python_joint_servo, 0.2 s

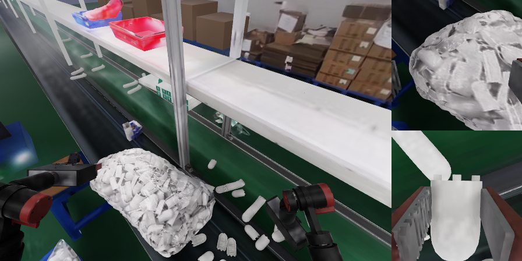R joints 110 -95 -99 -95 -19 112 71, 369 -307 113, 10 -27 -96, -93 -37 0, 31. L joints -90 -87 113 -141 15 93 -16, 512 382 311, 76 0 -65, -1 -100 -1, 70. Torso joints 661. Base. Camera 104 -2 828, 75 1 -66, 0 -100 -1
right.servo_j([1.923, -1.655, -1.734, -1.660, -0.333, 1.948, 1.240])
right.gripper.move(0.031)
left.servo_j([-1.572, -1.524, 1.973, -2.458, 0.269, 1.626, -0.274])
left.gripper.move(0.070)
torso.move(0.661)
base.move(0.000, 0.000, 0.000)

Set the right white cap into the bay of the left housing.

right.gripper.move(0.026)
base.move(0.010, 0.001, 0.015)
